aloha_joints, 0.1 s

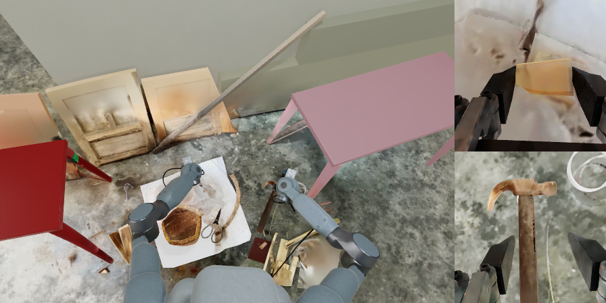R joints -17 49 -40 80 120 -25 62, 543 -258 158, 27 -10 -96, -34 -94 0, 51. L joints 12 -71 46 -38 -114 26 -43, 626 225 57, 27 11 -96, 39 -92 1, 48. Camera 67 22 1544, 44 1 -90, 5 -100 2
[0.216, -1.245, 0.800, -0.659, -1.990, 0.460, -0.749, 0.48, -0.294, 0.863, -0.691, 1.391, 2.099, -0.431, 1.081, 0.51]

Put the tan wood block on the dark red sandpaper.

[0.209, -1.173, 0.788, -0.871, -2.020, 0.476, -0.858, 0.35, -0.294, 0.863, -0.691, 1.391, 2.099, -0.431, 1.081, 0.51]
